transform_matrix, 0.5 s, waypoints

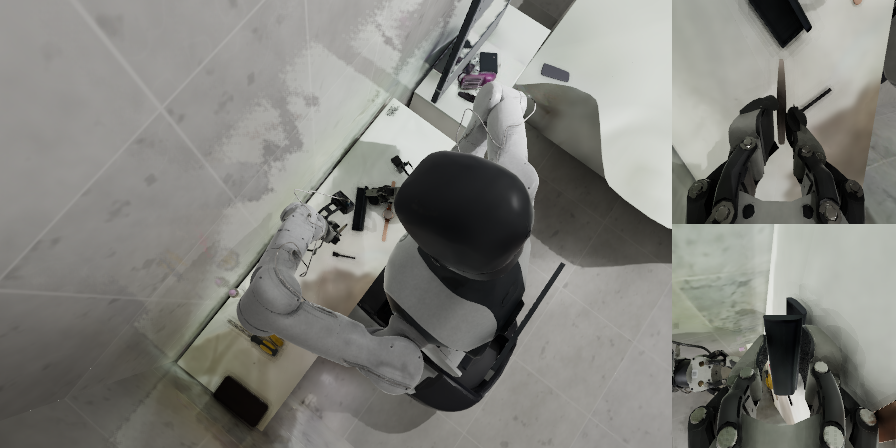R 306 -142 30, 81 48 -33, -26 -20 -94, 31. L 304 43 81, -25 -29 -93, -97 15 21, 7. Camera 144 247 1383, 13 -17 -98, -78 -62 0
right matrix: 0.520 -0.259 0.814 0.306 -0.853 -0.200 0.482 -0.142 0.038 -0.945 -0.325 0.030; gripper: 0.031
left matrix: -0.078 -0.966 -0.246 0.304 -0.946 0.150 -0.288 0.043 0.315 0.210 -0.926 0.081; gripper: 0.007

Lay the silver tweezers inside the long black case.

right gripper: 0.017
left matrix: 0.505 -0.846 -0.171 0.328 -0.825 -0.416 -0.383 -0.055 0.252 0.335 -0.908 0.074; gripper: 0.000
